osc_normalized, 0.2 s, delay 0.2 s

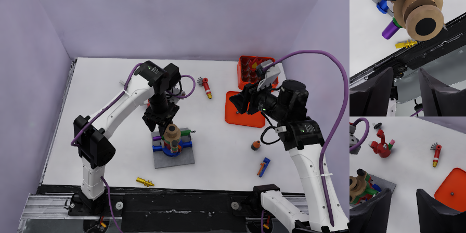R 284 -194 340, 79 53 -31, 51 -85 -14, 34. L 225 70 213, -10 -11 -99, -53 -83 15, 35. Camera -166 15 965, 51 0 -86, 0 -100 0

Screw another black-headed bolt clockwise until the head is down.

[0.000, 0.000, 0.000, 0.000, 0.000, 0.000, 0.23, 0.026, 0.003, -0.002, 0.037, -0.008, 0.216, 0.18]
